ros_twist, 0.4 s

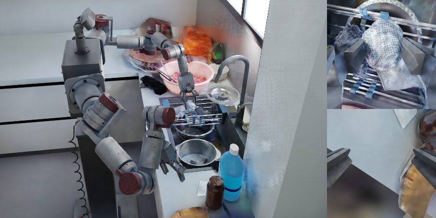R 310 -474 305, 29 -2 -96, 61 -76 21, 82. L 509 154 232, 17 -18 -97, -97 -18 -14, 45. Camera 110 -1551 1405, 11 82 -56, 99 -14 0

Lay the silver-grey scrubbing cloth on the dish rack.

right_twist: {linear: {x: 0.000, y: 0.000, z: 0.000}, angular: {x: 0.00, y: 0.00, z: 0.00}}
right_gripper: {position: 0.082}
left_twist: {linear: {x: 0.021, y: 0.009, z: -0.137}, angular: {x: 0.00, y: 0.00, z: 0.00}}
left_gripper: {position: 0.000}
